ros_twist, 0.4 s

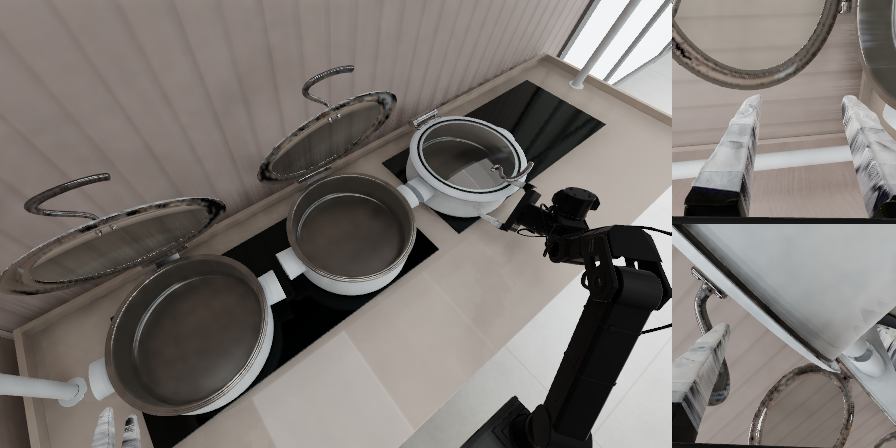R 424 -632 105, 94 -1 -33, -24 67 -70, 99. L 397 244 272, 96 -24 -13, -13 3 -99, 51. Camera 239 2 768, 45 -30 -84, -55 -83 0

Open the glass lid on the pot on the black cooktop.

right_twist: {linear: {x: 0.012, y: 0.002, z: 0.096}, angular: {x: 0.00, y: 0.07, z: 0.00}}
right_gripper: {position: 0.100}
left_twist: {linear: {x: 0.000, y: 0.000, z: 0.000}, angular: {x: 0.00, y: 0.00, z: 0.00}}
left_gripper: {position: 0.050}
